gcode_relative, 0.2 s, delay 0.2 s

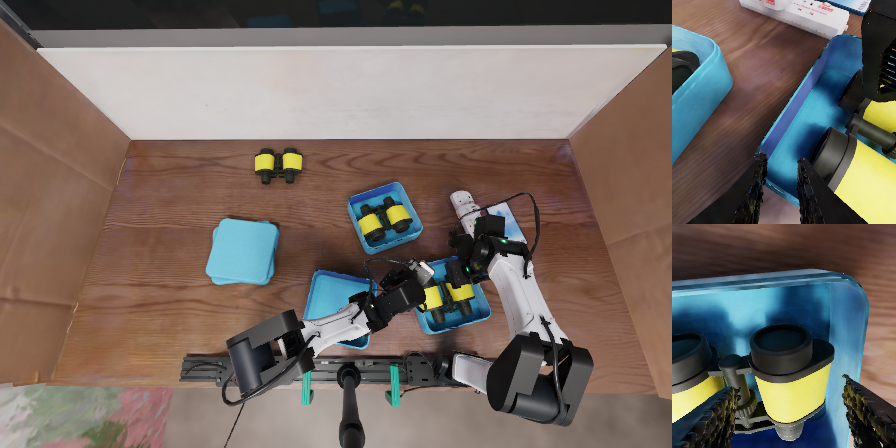R 243 -311 83, 3 -6 -100, 22 -97 7, 62. L 239 -176 91, 55 -58 -60, -72 -70 1, 17. Camera 65 28 898, 38 1 -93, 0 -100 -1

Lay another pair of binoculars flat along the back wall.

T1 G91 G1 X6.7 Y1.8 Z-10.5 A0.4 B2.3 C0.7 S63.1
T2 G91 G1 X0.0 Y-0.1 Z-4.5 A0.1 B0.1 C0.0 S0.0
